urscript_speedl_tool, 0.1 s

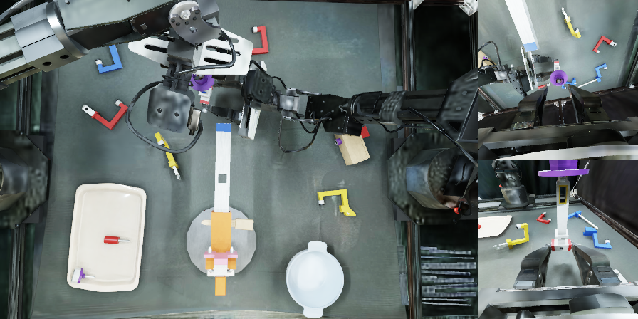R -30 634 174, -94 27 18, 19 -1 98, 39. L -35 480 176, 1 100 0, -98 1 21, 44. Camera 699, 5 100 7, 100 -5 0

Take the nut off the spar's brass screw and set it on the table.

speedl(in_tool([0.000, 0.000, 0.000, 0.00, 0.00, 0.00]), a=5) # right
rq_move(255) # right
speedl(in_tool([-0.003, 0.005, 0.050, 0.10, -0.07, 0.01]), a=5) # left
rq_move(90) # left
